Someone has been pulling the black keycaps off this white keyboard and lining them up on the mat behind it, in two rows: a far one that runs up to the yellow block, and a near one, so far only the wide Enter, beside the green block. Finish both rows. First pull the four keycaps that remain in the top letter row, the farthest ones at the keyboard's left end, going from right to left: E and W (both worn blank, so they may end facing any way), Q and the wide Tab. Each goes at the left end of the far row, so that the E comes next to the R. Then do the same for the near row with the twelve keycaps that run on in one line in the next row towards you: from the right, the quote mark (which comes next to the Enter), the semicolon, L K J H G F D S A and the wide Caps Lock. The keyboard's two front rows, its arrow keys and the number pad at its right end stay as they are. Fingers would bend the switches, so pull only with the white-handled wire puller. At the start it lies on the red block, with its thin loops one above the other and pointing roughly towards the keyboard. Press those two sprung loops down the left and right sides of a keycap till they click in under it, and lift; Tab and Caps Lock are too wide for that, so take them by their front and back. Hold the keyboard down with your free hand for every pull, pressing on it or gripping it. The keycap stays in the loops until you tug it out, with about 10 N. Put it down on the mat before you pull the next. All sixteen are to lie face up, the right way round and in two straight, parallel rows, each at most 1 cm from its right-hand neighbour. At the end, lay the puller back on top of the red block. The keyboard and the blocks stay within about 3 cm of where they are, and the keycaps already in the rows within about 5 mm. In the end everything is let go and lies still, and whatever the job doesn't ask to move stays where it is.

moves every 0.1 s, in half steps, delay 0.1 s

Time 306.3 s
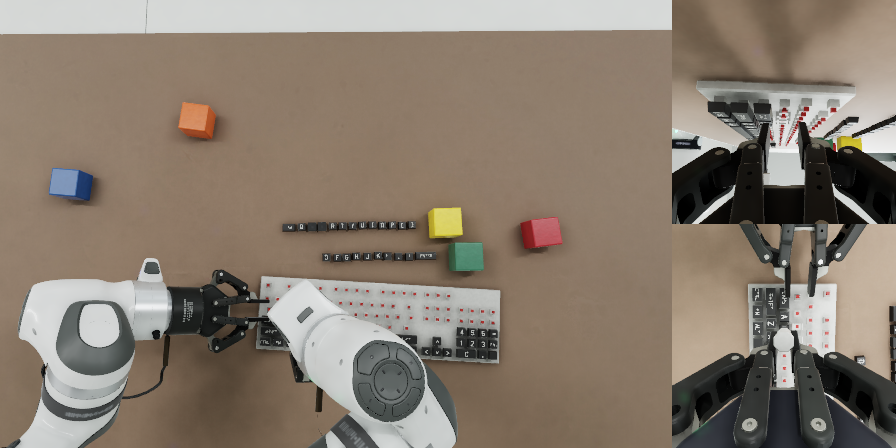C584 R482693226466594502507500600015e584585152 L469708231581558496504502600027e405584152

R499504498 L512496464506508498500
L512494470506506498500
L509492477506506498500
L508490478506504498500
L508490478506504498500
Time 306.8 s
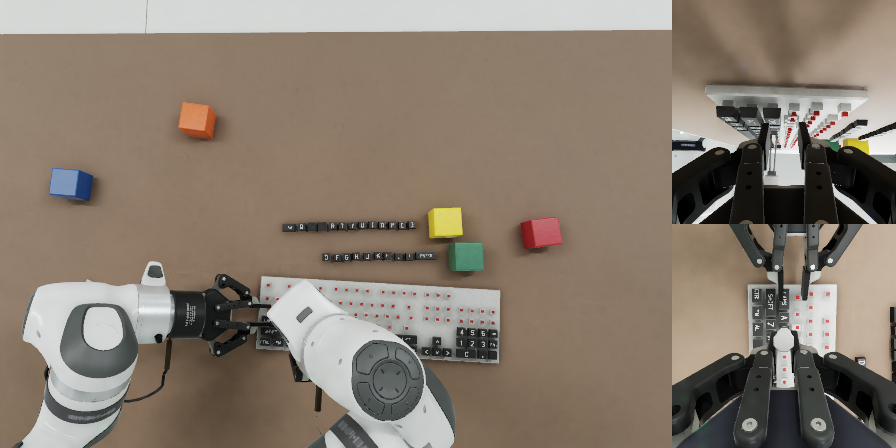C584 R482693226466594502507500600015e584585152 L470709229581558494505502600027e405584152

L508490478506504498500
L508488481506504498500
L504488486
L501490492
L499492496
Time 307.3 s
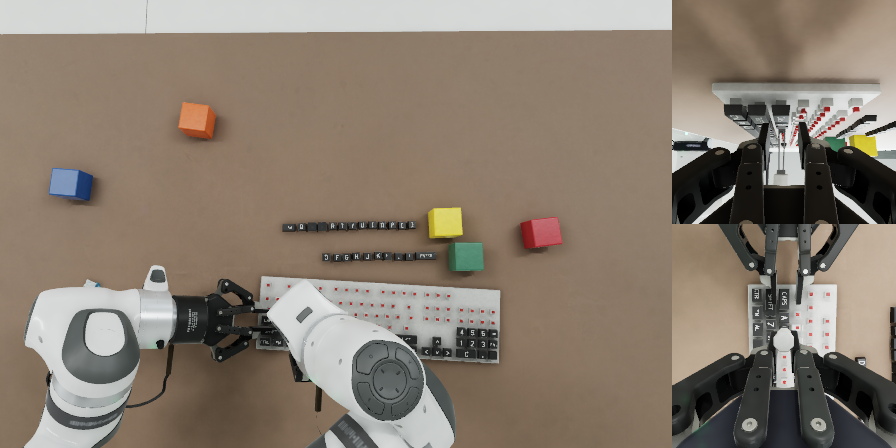C584 R482693226466594502506500600015e584585152 L471709227582557494507500600027e405584151

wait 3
L500504503
L501504504
L500504503
L501504504
L500504503
L501504504
L501504504
R503508500 L500510503
R503516500 L500516503
R504524499 L500518503
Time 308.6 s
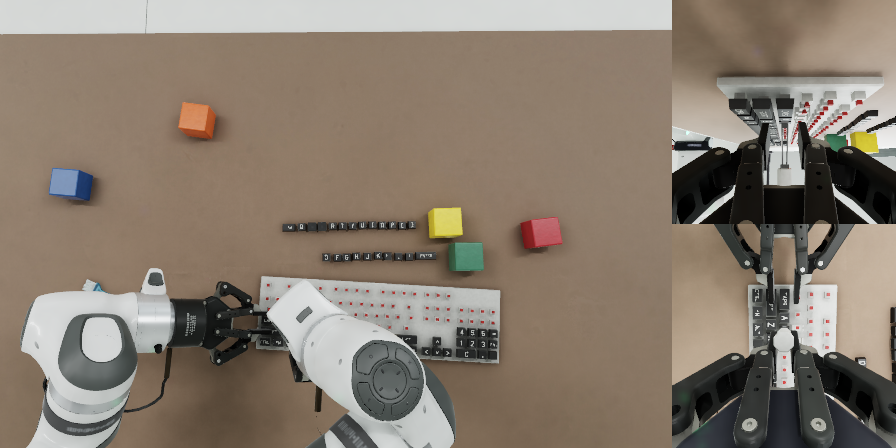C584 R482693226465594502506500600015e584585152 L471708226582557495507499600027e405583149

R504530499 L500520503
R507532499 L500516503
R506528501 L499516506
R503518503 L499518506
R501508504 L498518507
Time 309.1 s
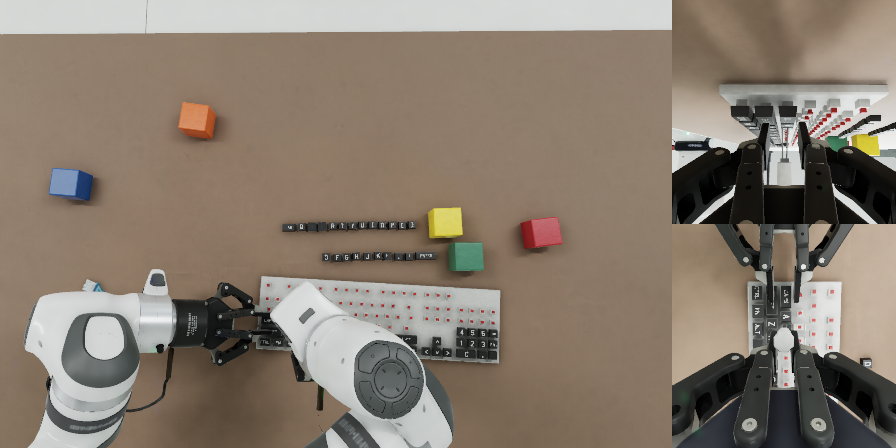C584 R482696226465594502507500600015e584585153 L471709226582557494507500600027e405584150

R503508503 L498520507
R503502503 L499516508
R501496504 L498514510
R501496504 L498514510
R501496504 L498514510
R501496504 L498514510
R501496504 L498514510
R501496504 L496514508
R501496504 L496514508
R501496504 L496514508
R501496504 L498514507
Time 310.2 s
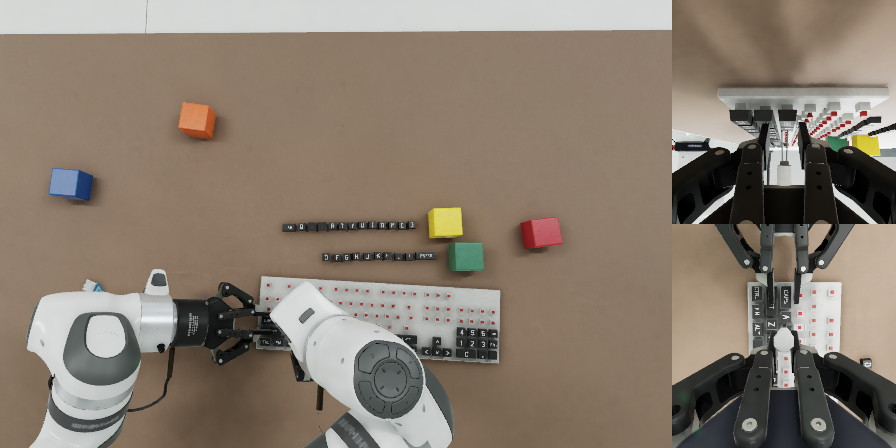C584 R483696226466594502507500600015e583585153 L471710226582556494507499600027e405584151

R501498504 L497514505
R498498504 L497514503
R498498504 L497514503
R498498504 L497514503
R500498503 L497514503
R500498503 L497514503
L497514503
L497514503
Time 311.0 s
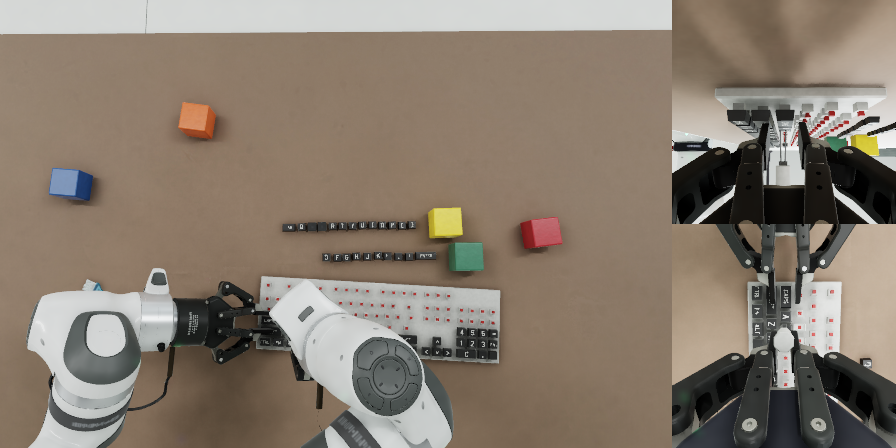C584 R482696226466594502506501600015e583585153 L471710226582556494507499600027e405584151

L497514503
L497514503
L497514503
L497514503
R500478500 L497514503
R500456500 L497514503
R502444499 L497514503
R500434497 L497514503
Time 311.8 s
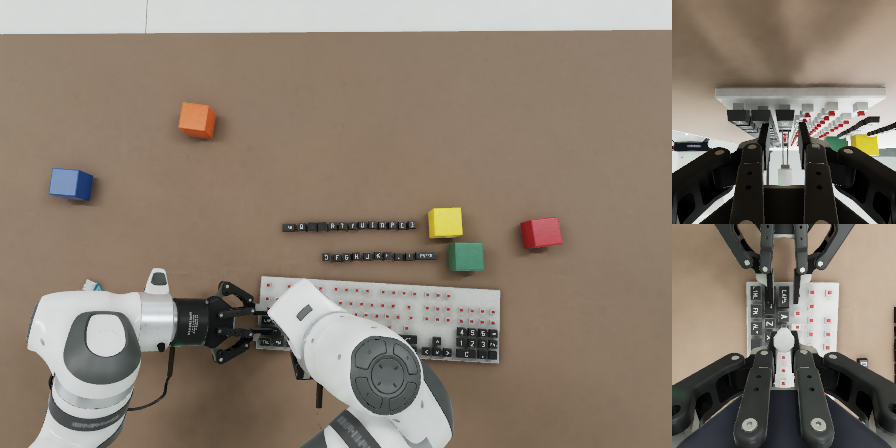C584 R482695227466594502505500600015e584585153 L471710226582556494507499600027e405584151

R502434493 L497514503
R507446484 L497514503
R510466481 L497492503
R510482481 L497470503
R510492481 L507454502500500503514
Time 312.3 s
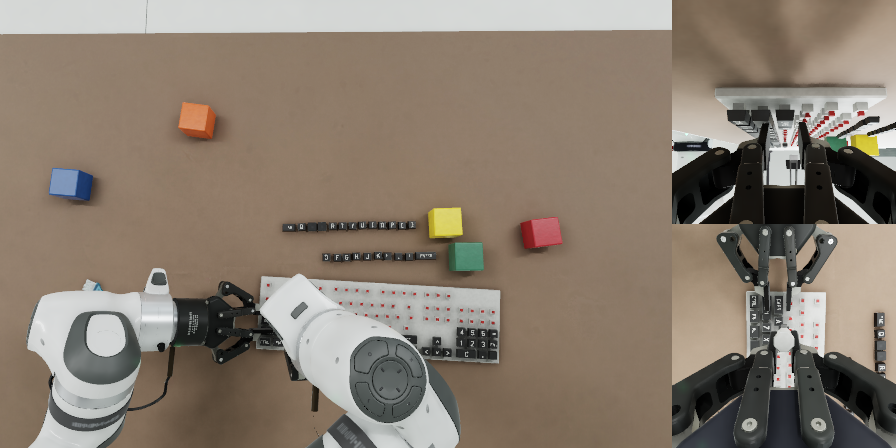C584 R481686228465594503505499600015e585584151 L471710226582556495507499600027e406584151

R510494481 L518438500500500503514
R509494482 L516440495498500504514
R509494482 L528444487
R510494484 L532452482
R510494487 L533460481
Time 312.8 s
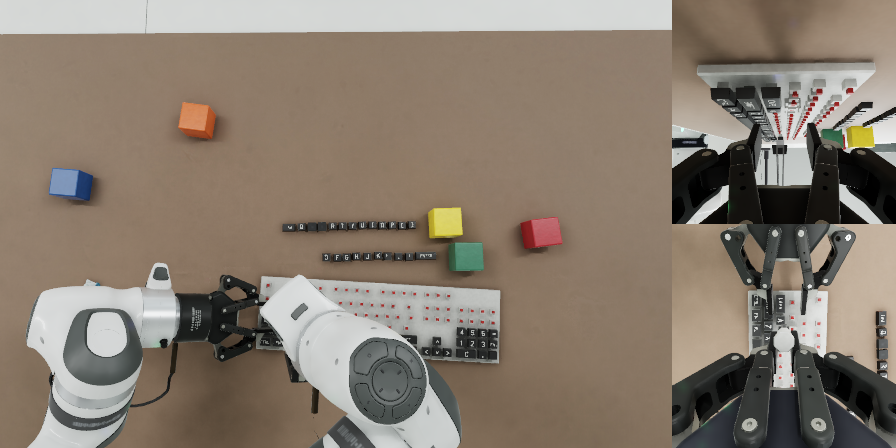C584 R481685227466594502506500600015e586584150 L475705228583556495508498600042e406583150

R508498491 L533464483
R506500492 L528466487
R503502495 L525466490
L524466491
L524468491
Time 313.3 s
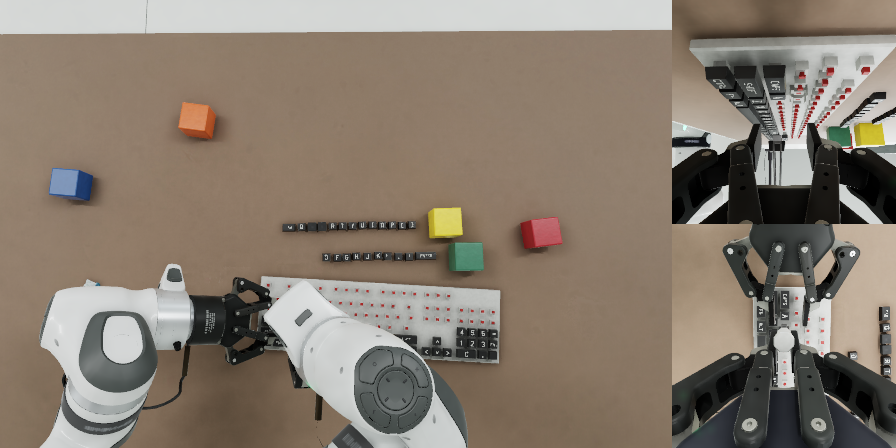C584 R483685226466594502506500600015e587584149 L479704227582557494509498600042e407583149

R497502503 L524470491
R495500504 L518470490
R495500504 L514472491
R495500504 L509472492
R495500504 L506472495
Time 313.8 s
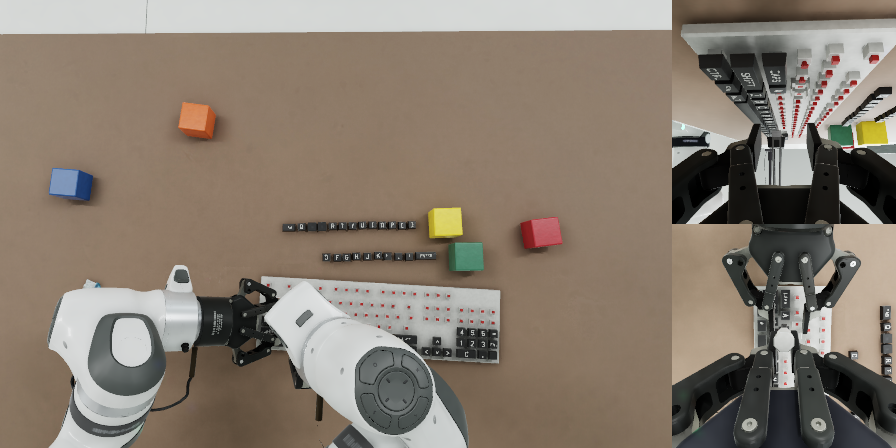C584 R483685226466594502506500600015e587584149 L482704227582557494509498600042e407583148

R495500504 L506472495
R495500504 L505472493
R495500504 L505474493
R496500501 L501480492
R496502501 L498488491
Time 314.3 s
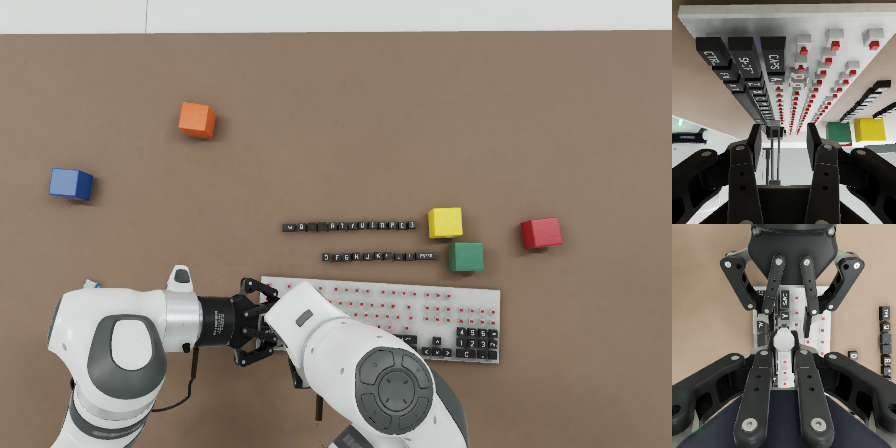C584 R483685226466594502507500600015e587584149 L483701227582557494508499600042e407583147

R496502501 L494498489
L492506491
L494510492
L496508495
L497504500
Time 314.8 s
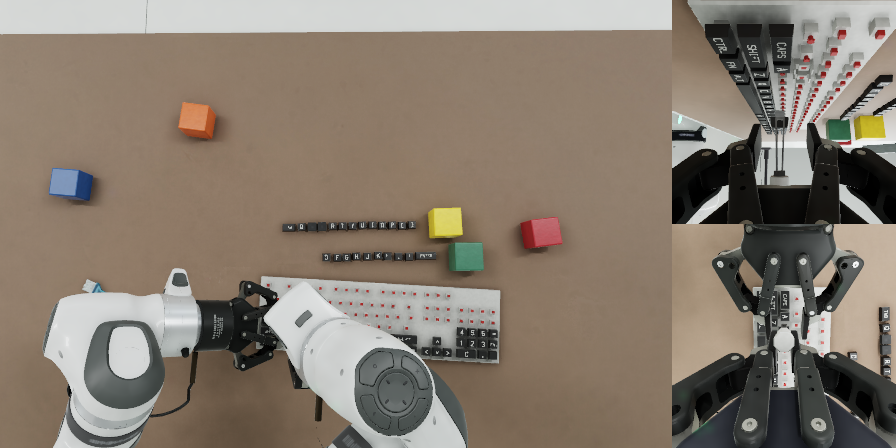C584 R483685226466594502506500600015e587584149 L483700226581558495507500600042e407582144

hold
hold
hold
L500500503502500499460
L500500503502500499460
L500500503502500499460
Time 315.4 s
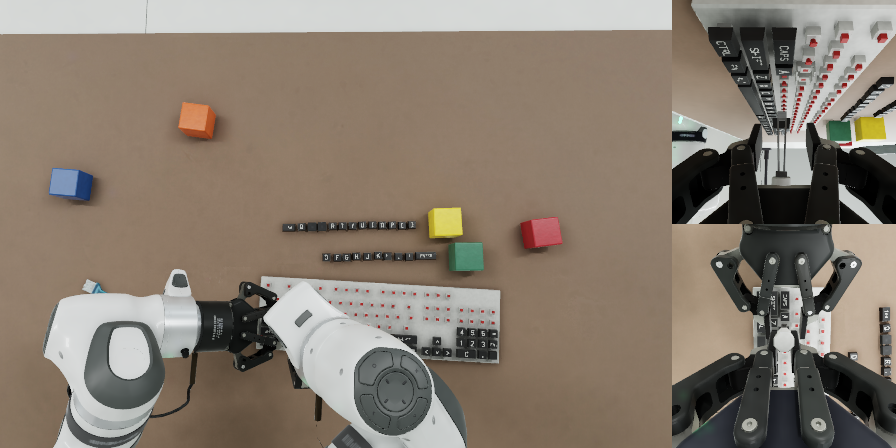C584 R482685226466594502506500600015e587584149 L482700226581558495507500600025e407582144

L500500503502502499475
L500500503502502499487
L500500503502502499487
L500500503502502499487
hold
hold
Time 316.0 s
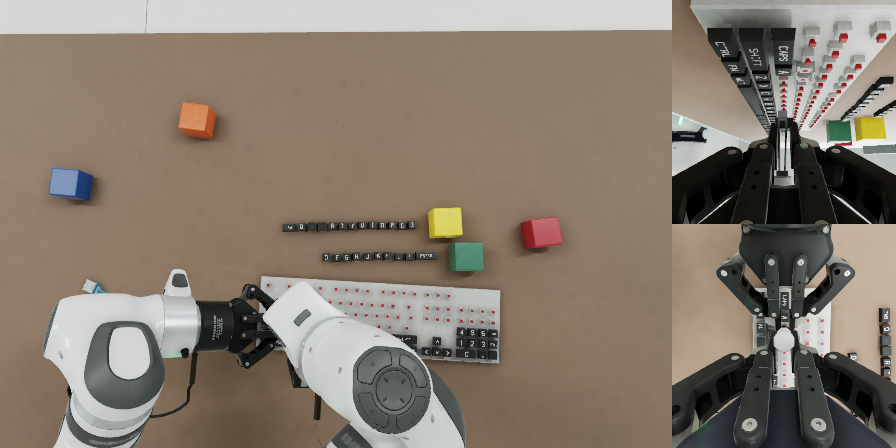C584 R482685226466594502506500600015e587584149 L482700226581558495507499600013e407582144

hold
hold
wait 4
R502478499 L502508499
R502458499 L502514499
R502438499 L502522499
